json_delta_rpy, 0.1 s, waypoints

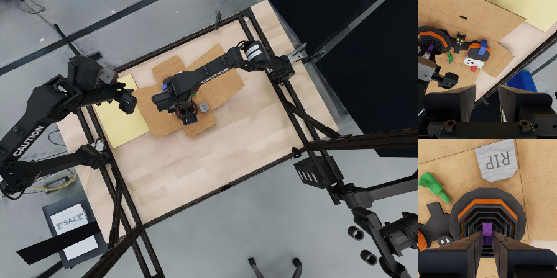R 40 7 63, 1 7 -100, -99 17 0, 10. L 143 171 241, 26 -50 -82, 89 46 0, 30. Camera -201 4 871, 8 -3 -100, -43 -90 -1

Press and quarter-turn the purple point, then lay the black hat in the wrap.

{"right": {"position": {"x": 0.4, "y": -0.4, "z": -10.2}, "rotation": {"roll": 0.3, "pitch": -0.1, "yaw": -0.4}, "grip": 0.00}, "left": {"position": {"x": 0.2, "y": 0.2, "z": 0.3}, "rotation": {"roll": 0.0, "pitch": 0.4, "yaw": 0.3}, "grip": 0.38}}
